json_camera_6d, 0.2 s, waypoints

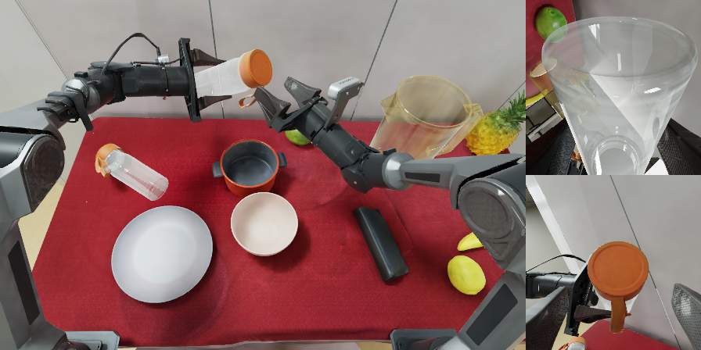R 26 -166 589, -68 -70 20, 60 -39 69, 90. L -86 -203 661, 86 -17 47, -12 -99 -12, 65. Camera 702, 2 -53 -85
{"right": {"position": [0.026, -0.166, 0.589], "rotation": [0.410, -0.595, -0.691, 0.604, -0.390, 0.695], "gripper": 0.090}, "left": {"position": [-0.086, -0.203, 0.661], "rotation": [-0.487, -0.043, 0.872, -0.124, -0.985, -0.118], "gripper": 0.065}}

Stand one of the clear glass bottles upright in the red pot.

{"right": {"position": [0.027, -0.165, 0.589], "rotation": [0.409, -0.593, -0.693, 0.603, -0.395, 0.694], "gripper": 0.090}, "left": {"position": [-0.087, -0.204, 0.661], "rotation": [-0.487, -0.048, 0.872, -0.123, -0.985, -0.123], "gripper": 0.052}}
